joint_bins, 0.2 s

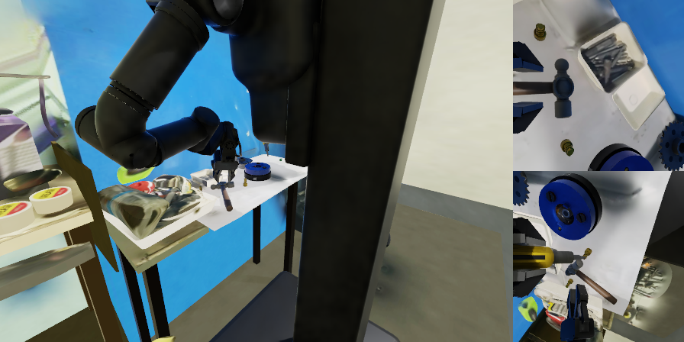R joints 54 -69 -33 -132 80 -55 -4, 208 -229 182, 13 68 -72, -29 72 63, 26. L joints -15 40 -68 -129 74 47 66, 220 15 69, 44 -24 -86, -56 -82 -6, 35. Camera -402 537 393, 62 -70 -35, -75 -66 0

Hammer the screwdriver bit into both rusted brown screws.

133 122 136 148 40 140 187 0 128 128 128 128 128 128 128 85
